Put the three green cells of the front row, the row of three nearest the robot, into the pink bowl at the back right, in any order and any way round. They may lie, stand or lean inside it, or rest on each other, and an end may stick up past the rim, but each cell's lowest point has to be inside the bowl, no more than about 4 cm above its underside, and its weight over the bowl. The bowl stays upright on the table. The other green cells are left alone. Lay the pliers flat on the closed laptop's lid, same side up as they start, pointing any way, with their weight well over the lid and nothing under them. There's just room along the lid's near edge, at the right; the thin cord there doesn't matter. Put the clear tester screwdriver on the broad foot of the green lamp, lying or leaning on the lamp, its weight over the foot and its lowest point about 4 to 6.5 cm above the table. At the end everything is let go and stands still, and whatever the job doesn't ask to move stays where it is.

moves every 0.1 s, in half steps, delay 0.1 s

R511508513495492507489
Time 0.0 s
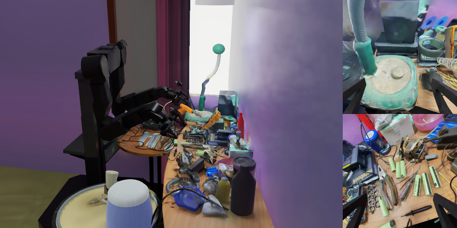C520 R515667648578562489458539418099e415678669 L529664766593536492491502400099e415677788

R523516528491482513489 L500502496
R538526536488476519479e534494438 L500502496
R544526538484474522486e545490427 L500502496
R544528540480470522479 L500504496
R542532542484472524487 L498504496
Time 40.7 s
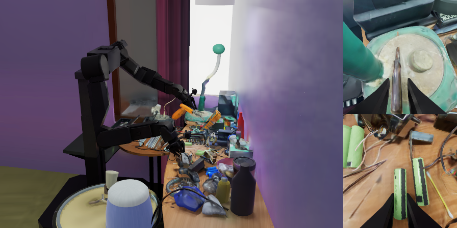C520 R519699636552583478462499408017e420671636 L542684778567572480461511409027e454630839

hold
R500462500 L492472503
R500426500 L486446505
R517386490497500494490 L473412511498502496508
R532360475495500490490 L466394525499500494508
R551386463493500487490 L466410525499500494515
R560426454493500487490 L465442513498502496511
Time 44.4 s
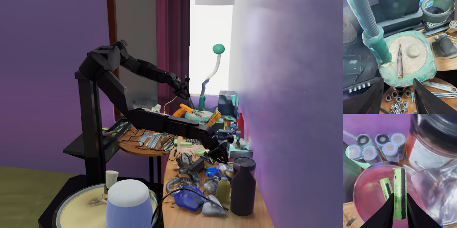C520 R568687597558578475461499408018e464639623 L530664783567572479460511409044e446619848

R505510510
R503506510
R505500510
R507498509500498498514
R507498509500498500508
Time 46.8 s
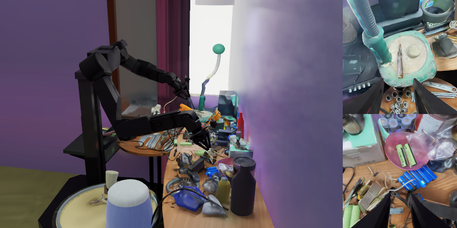C520 R545674615553581476463497407029e444655623 L530664783567572479460511409044e446619848

R437494530492496499500
R434500529492498501500
R436506526492498501500
R438510528492496501500
R439514530492498503500
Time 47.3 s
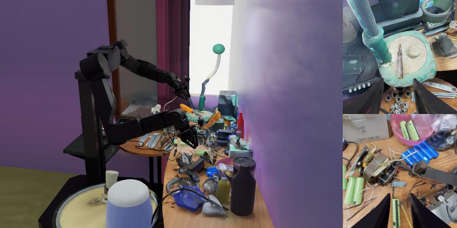C520 R532677623551582474465493407029e434661624 L530664783567572479460511409044e446619848

R443518530494498503500
R452516527
R458514522496498500500e463508496
R464512522e471504495
R475504514494496499500
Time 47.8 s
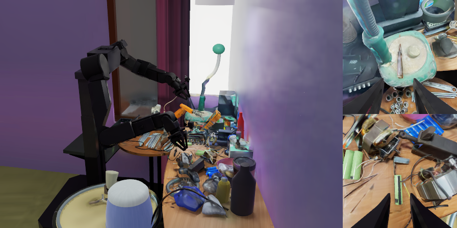C520 R519684631549583474466490406029e424665625 L530664783567572479460511409044e446619848

R488506497
R499508488
R499512486
R499518486
R497522486
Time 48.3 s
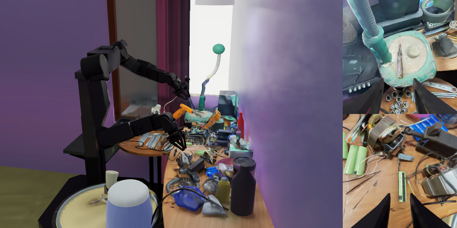C520 R519684631551581472467489406029e423665625 L530664783567572479460511409044e446619848

R497524488
R497522488
R495518490e499494488
R493512493e499494488
R495506492
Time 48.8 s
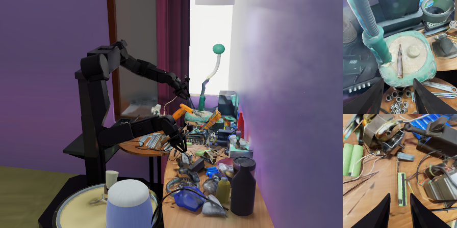C520 R520688631551582473467489406029e423665625 L530664783567572479460511409044e446619848

R496502484
R496502484
R497500486
R497500492
R498500496
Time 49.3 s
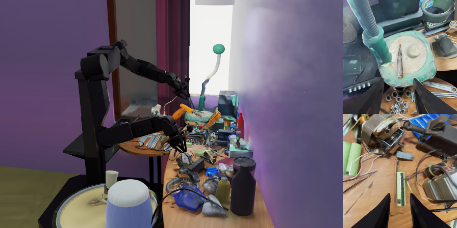C520 R520688630550582472467488406029e423665624 L530664783567572479460511409044e446619848

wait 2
R502514496500498502500
R505524493500494502500
R507534491
R505532491
R506528497
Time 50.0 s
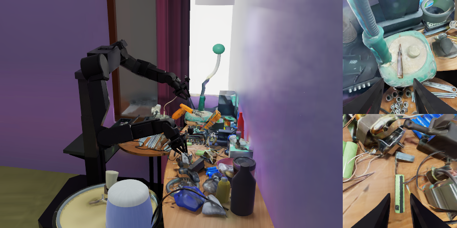C520 R521693628551582472469487406029e423664623 L530664783567572479460511409044e446619848

R504518502
R507514505
R509514505
R509516505
R507512507
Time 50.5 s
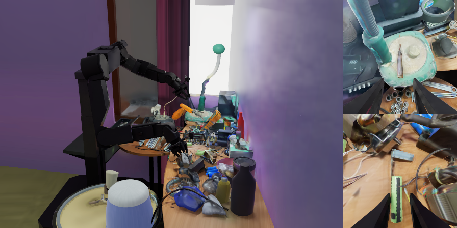C520 R522696626550582471469486406029e423664623 L530664783567572479460511409044e446619848

R507510509
R507510511
R507508511
R505504514
R506502516
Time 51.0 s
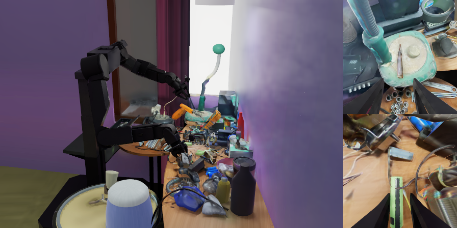C520 R522698625549582471469485406029e423664623 L530664783567572479460511409044e446619848

R508502515
R508502515
R506502516
R506502516
R506502516
R506498516
R508496515
R508496515504498498471
R508494515504498498471
R508496515504498500483
R508496515504498500484
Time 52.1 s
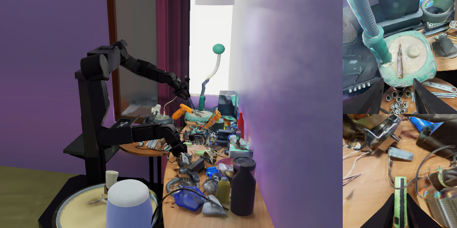C520 R522698625549582471469485406017e423664623 L530664783567572479460511409044e446619848

R507494513504498498484
R507458513
R507422513
R522384500499498492490
R539362486497498488490
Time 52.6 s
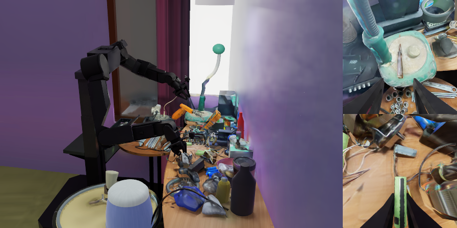C520 R521691629546585475470488405017e426663622 L530664783567572479460511409044e446619848

R555388464497502486490
R564424459499504486490
R562456460501504492490
R535482468
R539492464500506498490
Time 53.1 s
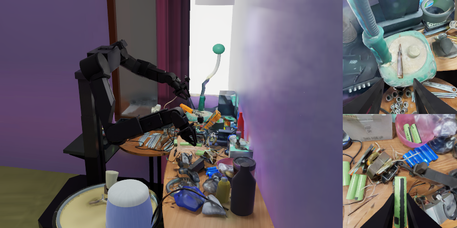C520 R534673622553581474468491406017e437657619 L530664783567572479460511409044e446619848

R552498461502504496490e537472488
R568496451504506498490e551464489
R542492462
R538500462500504500490
R551502463502504496490
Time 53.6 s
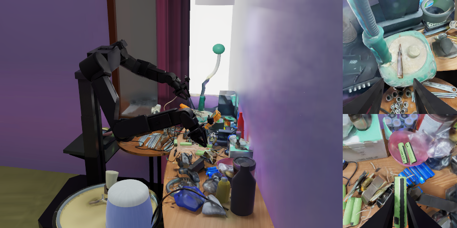C520 R546673615555580475467493406017e445651618 L530664783567572479460511409044e446619848

R564500452504506498490
R545494471
R544500474504506498490
R554504475504504496490
R558504472506504499490
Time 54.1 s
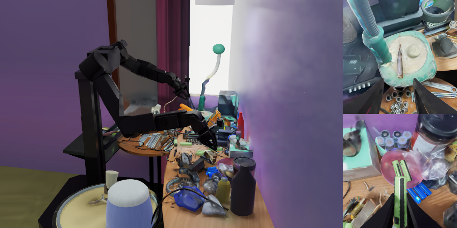C520 R559673606557578474464495407017e454645618 L530664783567572479460511409044e446619848

R546494473504504500490
R532510479504504500490
R523526488
R518530494
R518518496504502500490
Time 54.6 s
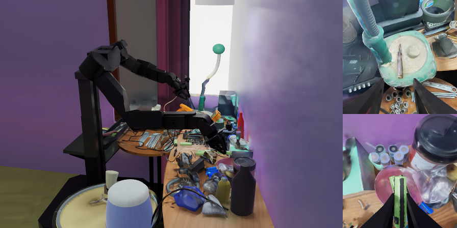C520 R566675600557578474462497407017e461639620 L530664783567572479460511409044e446619848

R518508496
R516506498
R516506500
R514508501
R516506500
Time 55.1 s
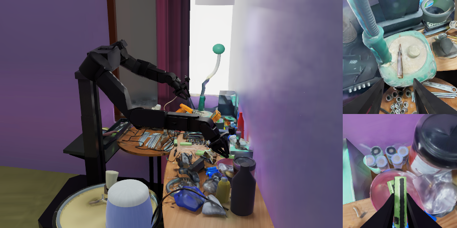C520 R569678599557578474462498408017e464637621 L530664783567572479460511409044e446619848

R512504503
R506500503
R505498506
R505496508
R505496508
R507496507
R507496505
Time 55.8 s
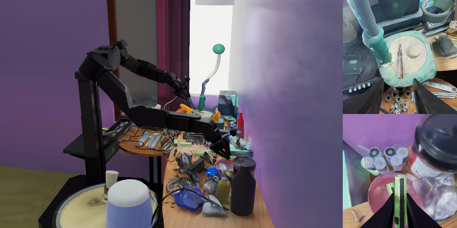C520 R570679598557578475461498408017e466635621 L530664783567572479460511409044e446619848

R504496504
hold
hold
hold
R500516502
R500530502
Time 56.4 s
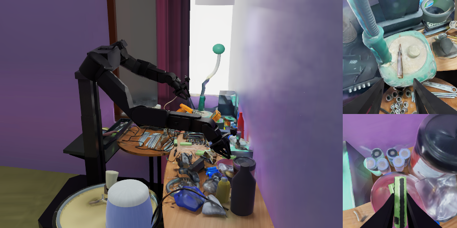C520 R571679599558577475462499408017e467635622 L530664783567572479460511409044e446619848

R496540504
R496530502
R498522500
R500516500
R498518502
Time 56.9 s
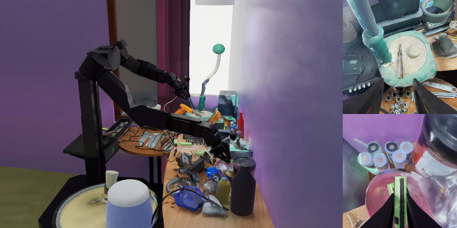C520 R571685599558578475461499408017e467635623 L530664783567572479460511409044e446619848

R498518504
R498520502
R498518502
R498512502
R500506502
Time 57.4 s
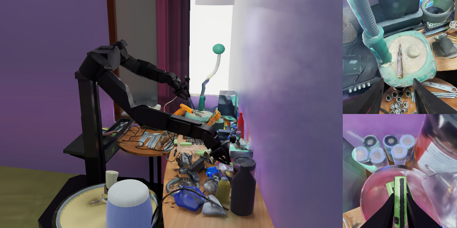C520 R571689599558578475461499408017e468635624 L530664783567572479460511409044e446619848

hold
R502500502500500500514
R502500502500500500508
R500502502500500500507
hold
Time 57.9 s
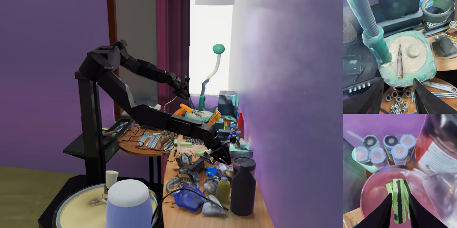C520 R571688599558578475461499408025e468635624 L530664783567572479460511409044e446619848

R498504500
R498504500
R498504500
R498504500
R498504500
R498504500
hold
R492474503
R486446505
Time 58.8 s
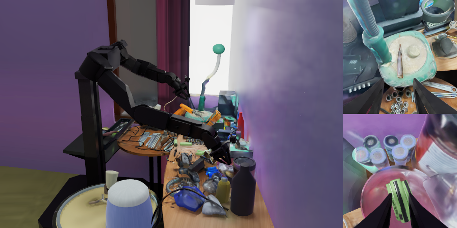C520 R570689600555580475460499408025e467636623 L530664783567572479460511409044e446619848

R479408512497498492508
R466386501497500490508
R460398502495498488518
R458414506495498488514
R474448505495498490508
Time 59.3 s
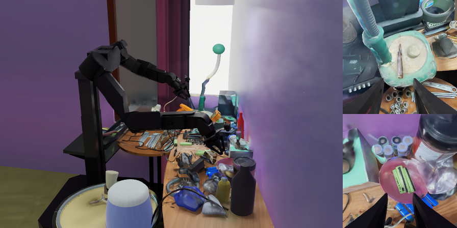C520 R561672606555580477461500408044e459642620 L530664783567572479460511409044e446619848

R489470493495500492500
R494482482
R496486482
R496484482
R496484482
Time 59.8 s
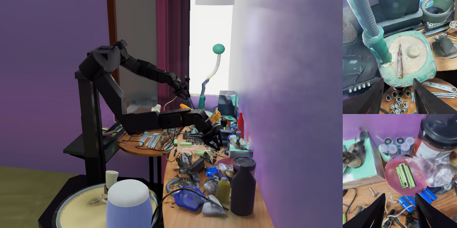C520 R560670607557579477462501407044e456644619 L530664783567572479460511409044e446619848

R496488484
R497494490
R498498496
hold
hold
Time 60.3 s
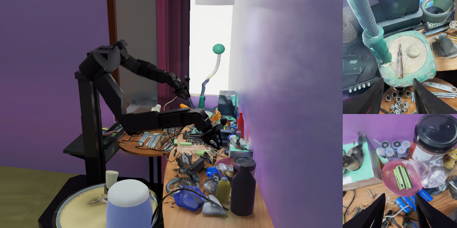C520 R560668605558578476462500408044e456644618 L530664783567572479460511409044e446619848

hold
hold
hold
hold
hold
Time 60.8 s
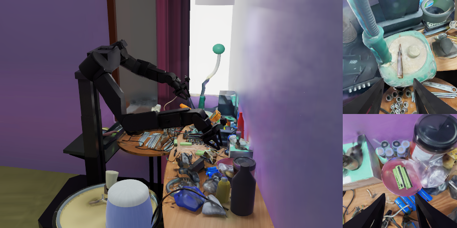C520 R560669605558578476461500408044e455644618 L530664783567572479460511409044e446619848

hold
hold
hold
hold
hold
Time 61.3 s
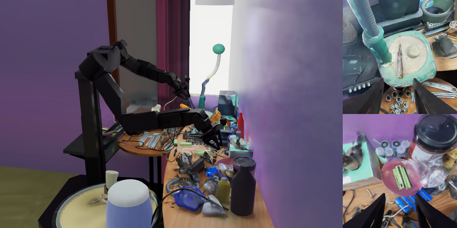C520 R560669605558578476461500408044e455644618 L530664783567572479460511409044e446619848

hold
hold
hold
hold
hold
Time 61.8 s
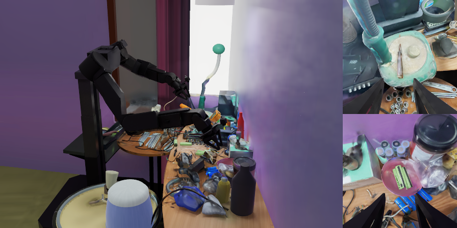C520 R560669605558578476461500408044e455644618 L530664783567572479460511409044e446619848

done
